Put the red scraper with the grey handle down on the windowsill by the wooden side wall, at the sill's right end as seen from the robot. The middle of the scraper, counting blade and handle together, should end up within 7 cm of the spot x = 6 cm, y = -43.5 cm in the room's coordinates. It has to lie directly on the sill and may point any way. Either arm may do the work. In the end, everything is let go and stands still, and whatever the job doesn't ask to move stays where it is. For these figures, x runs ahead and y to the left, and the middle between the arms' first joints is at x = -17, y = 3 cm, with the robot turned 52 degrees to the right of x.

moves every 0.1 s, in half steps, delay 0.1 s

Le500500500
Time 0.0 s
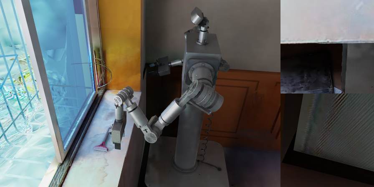C534 R517751701408537513502471596083e648729690 L472750499497600505514496599082e515725489

R496492496 L496498502500508500500e496496498
R496492496 L490500504502516500500e494494498
R496496496 L488504506502520500500e494494496
R496496496 L484506508504524498500e492492494
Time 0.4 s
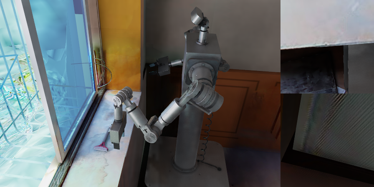C534 R517751701408537513502471596083e648729690 L471751500498600507522494597082e515725489

R498496498 L482506510506528498500e490490494
L480506510506532500500e490490492
L478508512508538500500e490488492
L476510514510540500500e490486490
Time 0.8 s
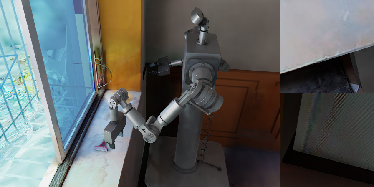C534 R517751701408537513502471596083e648729690 L467753503501599512545489589082e513723487

L476510514512540502500e490486490
L476510514514542502500e488486490
L476508516514542504500e488484488
L474508516516540506500e488484488
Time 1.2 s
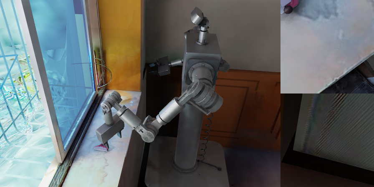C534 R517751701408537513502471596083e648729690 L461756508505598521571482568082e511720485

L474508516518540506500e488484488
L476506514518540508500e488482488
L476504514518538512500e490484488
L474502514520534512500e490484490
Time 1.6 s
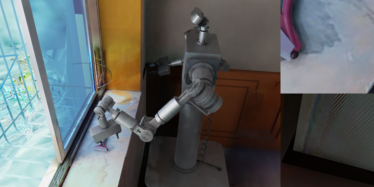C534 R517751701408537513502471596083e648729690 L456758512508594533590479539082e509716482

L476502512520532512500e490484490
L476500512518528514500e492484490
L478500510516526514500e492486490
L478498508516524514500e492486490
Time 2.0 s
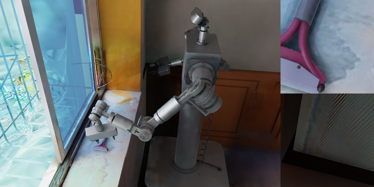C534 R517751701408537513502471596083e648729690 L451759516508589545598485513082e507713480

L480496508514520514500e494488492
L482496506512516514500e496492492
L484496504510512512500e496492494
L488496502508510510500e496492496
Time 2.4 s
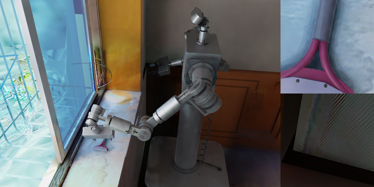C534 R517751701408537513502471596083e648729690 L447759518506584554600494498082e506711478

L490496502506508506500e496494496
L494498500e496494498
Le500500498
hold
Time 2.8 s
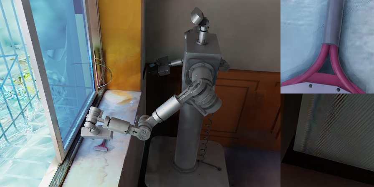C534 R517751701408537513502471596083e648729690 L445759518505582557600498494082e505709478

hold
hold
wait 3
L502508508500504502467
L504518514500508502467
